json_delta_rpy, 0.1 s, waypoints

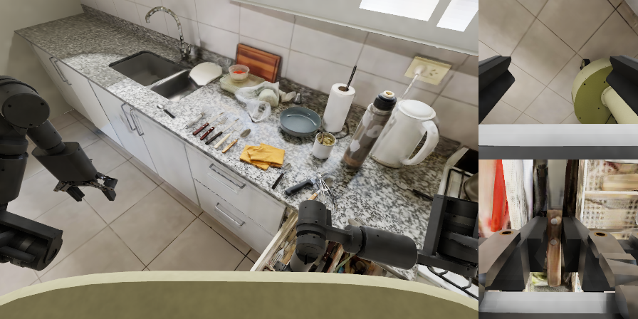R 295 -146 -111, 0 -1 -100, 77 -63 0, 13. L 466 411 124, -2 -1 -100, 2 -100 1, 78. Base. Camera 117 -1 688, 66 1 -75, 1 -100 0

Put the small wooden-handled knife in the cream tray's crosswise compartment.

{"right": {"position": {"x": -0.4, "y": -0.1, "z": -0.5}, "rotation": {"roll": -0.1, "pitch": 0.2, "yaw": 0.8}, "grip": 0.27}, "left": {"position": {"x": -0.2, "y": 0.2, "z": 0.1}}}
